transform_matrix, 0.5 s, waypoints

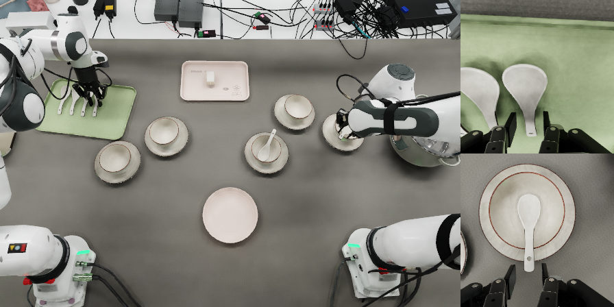R 412 -474 124, 0 0 -100, -68 -73 0, 35. L 615 530 21, -43 4 -90, -8 -100 0, 36. Camera -52 2 1039, 39 -4 -92, -3 -100 3
right matrix: 0.729 -0.685 0.001 0.412 -0.685 -0.729 0.002 -0.474 0.000 -0.002 -1.000 0.124; gripper: 0.035
left matrix: 0.897 -0.082 -0.434 0.615 -0.074 -0.997 0.036 0.530 -0.435 -0.001 -0.900 0.021; gripper: 0.036

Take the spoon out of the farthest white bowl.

right matrix: 0.725 -0.689 0.004 0.411 -0.689 -0.725 0.003 -0.471 0.001 -0.005 -1.000 0.088; gripper: 0.036
left matrix: 0.898 -0.073 -0.434 0.614 -0.066 -0.997 0.032 0.530 -0.435 -0.001 -0.900 0.079
